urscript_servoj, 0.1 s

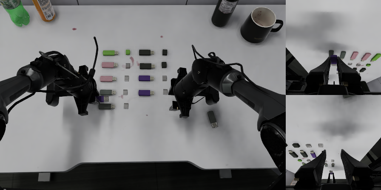R joints 27 109 -61 19 43 102, 296 -110 58, 0 27 -96, -100 0 0, 42. L joints -20 107 -59 -26 41 -94, 305 128 54, 2 -32 -95, 100 6 0, 18. Camera 0 -1 852, 37 -2 -93, 0 -100 2
servoj([0.4674, 1.8995, -1.0717, 0.3385, 0.7571, 1.7794]) # right
rq_move(147) # right
servoj([-0.3432, 1.8632, -1.0259, -0.4620, 0.7088, -1.6378]) # left
rq_move(208) # left

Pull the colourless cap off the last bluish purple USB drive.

servoj([-0.4636, 1.9055, -1.1216, -0.4386, 0.7422, -1.7570]) # left
rq_move(240) # left
